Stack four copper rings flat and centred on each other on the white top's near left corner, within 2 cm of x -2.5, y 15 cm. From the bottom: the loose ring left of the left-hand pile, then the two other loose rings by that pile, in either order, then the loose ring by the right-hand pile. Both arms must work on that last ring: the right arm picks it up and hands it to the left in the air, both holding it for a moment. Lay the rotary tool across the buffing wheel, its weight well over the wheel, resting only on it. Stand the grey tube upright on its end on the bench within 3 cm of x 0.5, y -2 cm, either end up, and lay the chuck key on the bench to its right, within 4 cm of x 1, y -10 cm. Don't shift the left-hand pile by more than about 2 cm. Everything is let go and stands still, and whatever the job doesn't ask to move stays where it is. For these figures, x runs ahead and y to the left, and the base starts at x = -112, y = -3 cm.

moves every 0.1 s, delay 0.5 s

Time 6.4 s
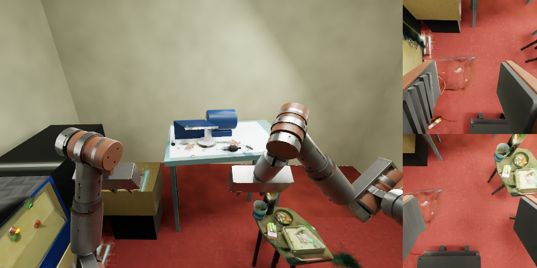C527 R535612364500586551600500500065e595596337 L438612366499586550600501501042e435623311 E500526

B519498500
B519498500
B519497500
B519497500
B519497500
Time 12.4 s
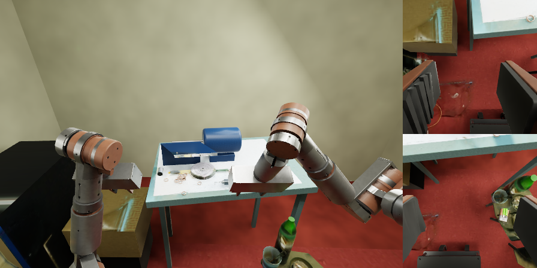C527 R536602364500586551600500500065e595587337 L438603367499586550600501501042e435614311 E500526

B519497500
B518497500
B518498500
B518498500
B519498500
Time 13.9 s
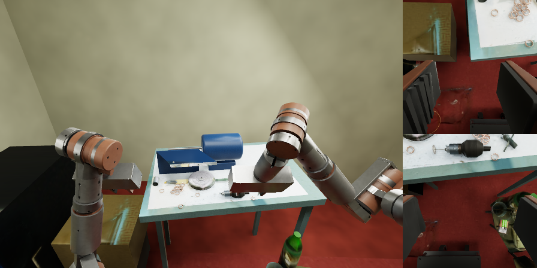C527 R539608365499586551600500502065e599592339 L441608367498586550600501502042e439619311 E500526

B519497500
B519497500
B519497500
B519497500
B519497500
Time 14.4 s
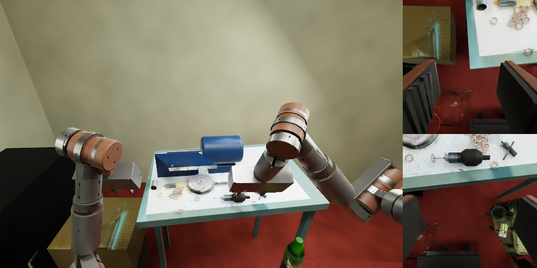C527 R537607359500586551600500500065e597592332 L440607362499586550600501501042e436619306 E500526

B519497500
B519497500
B518497500
B518498500
B518498500
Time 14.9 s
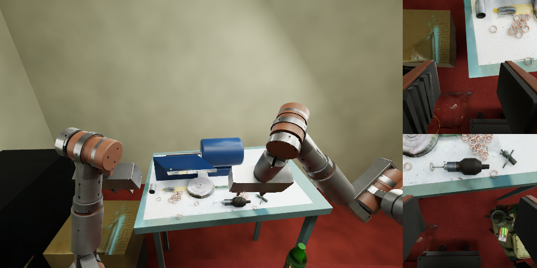C527 R538610361500586551600500500065e598595334 L441610364499586550600501501042e437622308 E500526

B519498500
B519497500
B519497500
B514497500
B509498500
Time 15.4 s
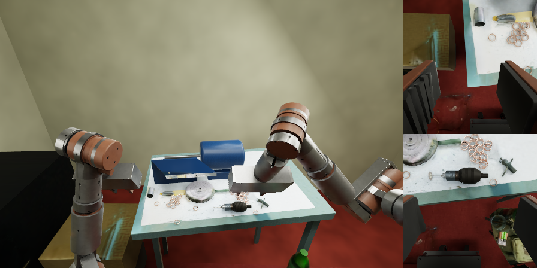C527 R535609363500586551600500499065e595594336 L438609367499586550600501500042e434621311 E500526

hold
hold
hold
hold
E500612
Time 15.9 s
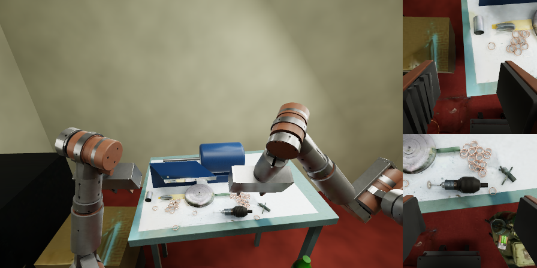C527 R538607362500586551600500499065e597592334 L440607366499586550600501500042e436619310 E500527

E500612
E500566
E500515
hold
hold
R499503500498502503500e501503499
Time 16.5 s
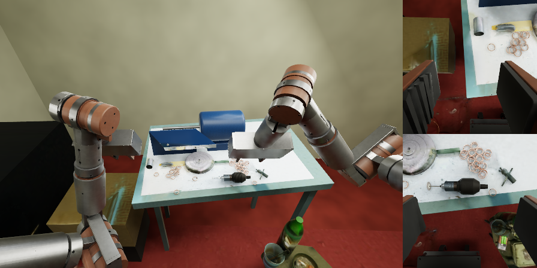C537 R535606361501586551600500498065e595591333 L438607366500586550600501499042e433618311 E500537

R494513500492506509500e503512496
R488525500484512517500e506522492
R485533500478519524500e510531488
R485537501472525528500e512538484
R486538504468530530500e514541479
R489536508465534531500e517542476
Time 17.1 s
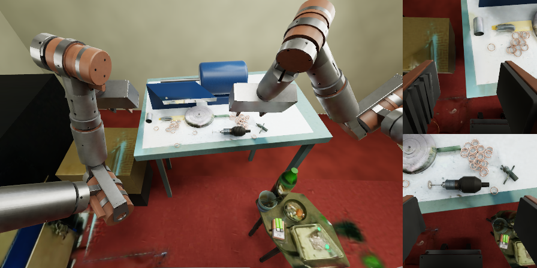C549 R536601361498587549600504498065e598586333 L440600364499586550600501501042e436611309 E500549

R496532513464537531500e518541473
R505528519464538528500e518538472
R512525523466535525500e517532473
R517521523472530521500e515526476
R518516519479523515500e512519481
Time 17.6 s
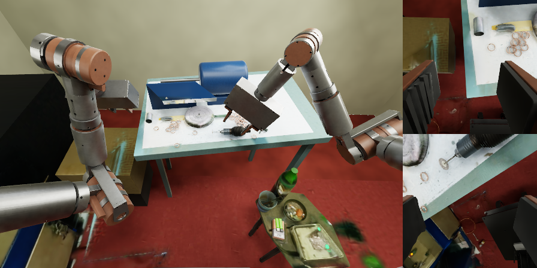C549 R527618362462592512574537444065e603604325 L440600364499586550600501501042e436611309 E500549

R513510512487514508500e507510489
R505505504495505503500e502503496
hold
hold
hold
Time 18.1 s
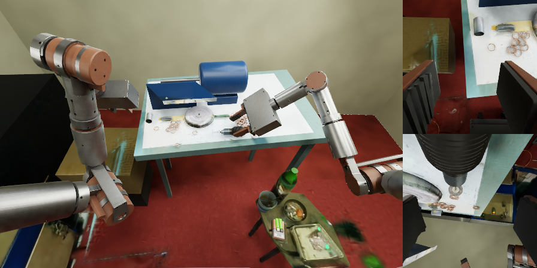C549 R531631374425566500507508401065e612621312 L440600364499586550600501501042e436611309 E500549

hold
R501503502
R502507504
R501509502
R500509501
R500510500
R500510500
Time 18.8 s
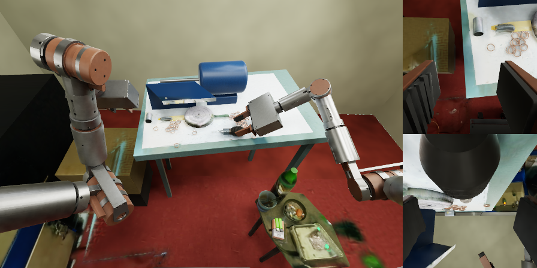C549 R534633376421562501498500400065e613623310 L440600364499586550600501501042e436611309 E500549

R500507499
R500504499
R500502500500500500460
R500500500500500500460
R500499500500500500460
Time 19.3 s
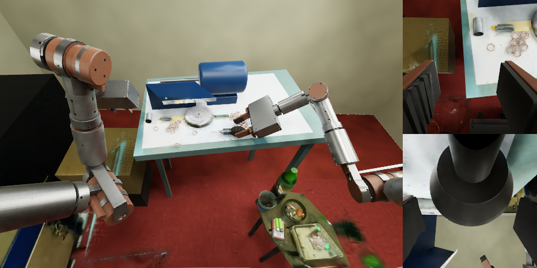C549 R534638377421561502498500400065e614624309 L440600364499586550600501501042e436611309 E500549

R500499500500500500460
R500500500500500500460
R500500500500500500460
R500477500
R500454500
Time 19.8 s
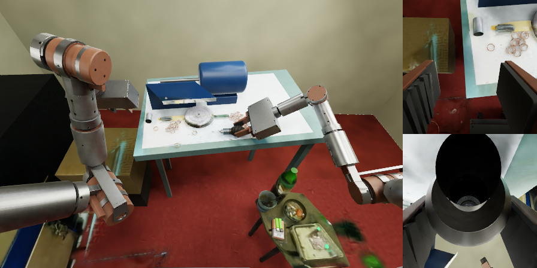C549 R534640377421561502498500400043e614625308 L440600364499586550600501501042e436611309 E500549

R500469502
R500492502
hold
hold
hold
hold
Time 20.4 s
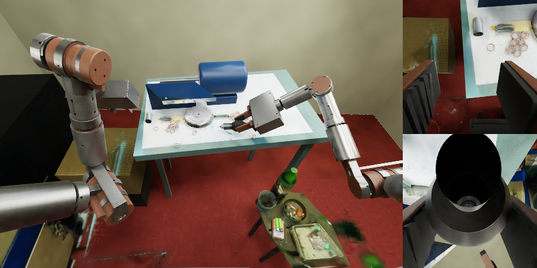C549 R534630377421561502498500400043e613622311 L440600364499586550600501501042e436611309 E500549

hold
R495500504501501501490e497500500
R482501514501504504490e487501499
R466502524501508507490e475502499
R455502531501511509490e467502497
R450504532501512509490e462501496
R450505529501512508490e461500495
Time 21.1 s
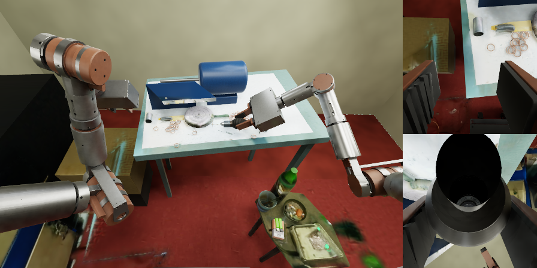C549 R534629378421561503497500400043e612622312 L440600364499586550600501501042e436611309 E500549

R454504523501510507490e465498494
R464503516500508505490e472497496
R477502508500504503490e483498497
R491500502e493498499
hold
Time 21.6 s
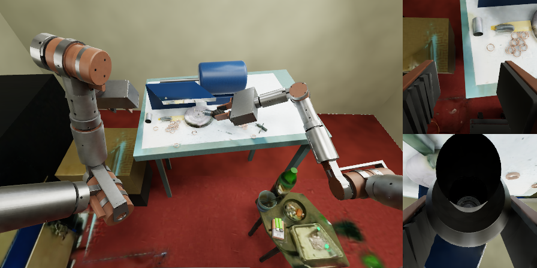C549 R514631393416550520477501403043e599623310 L440600364499586550600501501042e436611309 E500549

hold
hold
hold
R500501500
R500502500
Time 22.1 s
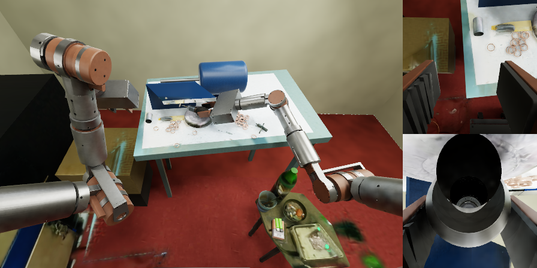C549 R500633399415544528469500405043e588622308 L440600364499586550600501501042e436611309 E500549

R500502500
R500503500
R500503500
R500502500
hold
R500501500
R500503500
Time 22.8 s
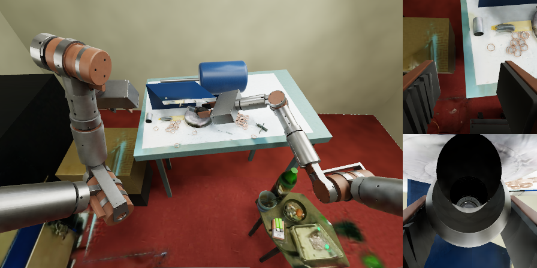C549 R501634399415544528469500405043e588622308 L440600364499586550600501501042e436611309 E500549

R499503500
R500500500
R500500500
hold
hold
R500500500500500500522
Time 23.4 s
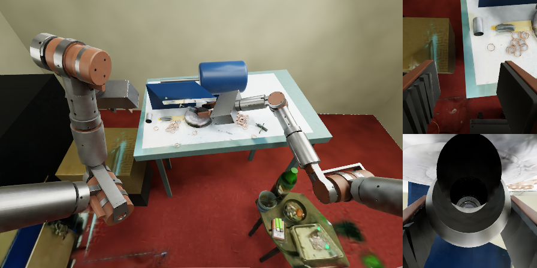C549 R500635399415544528469501405043e588622308 L440600364499586550600501501042e436611309 E500549

R500500500500500500522
R500500500500500500514
hold
hold
hold
R513485496
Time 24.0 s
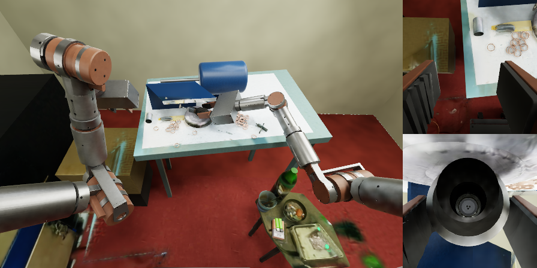C549 R500635399415544528469501405057e588622308 L440600364499586550600501501042e436611309 E500549

R526470491
R531468491
R531468491
R518483496
R505497500
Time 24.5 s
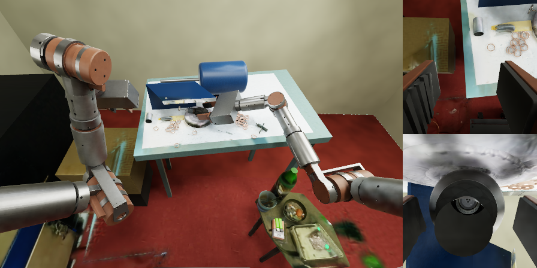C549 R501634399415544528469500405065e589623308 L440600364499586550600501501042e436611309 E500549

hold
hold
hold
hold
R501501499499500498500e500497502
